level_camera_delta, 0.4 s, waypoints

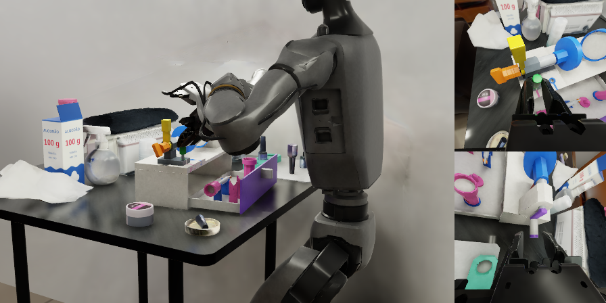R -11 226 1338, -58 69 -43, -81 -50 30, 32. L -87 208 1069, -61 62 50, 64 1 77, 13. Camera 340, 0 21 98, 100 -1 0

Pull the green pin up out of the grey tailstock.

R500500500500500500501 L499503498500500500487
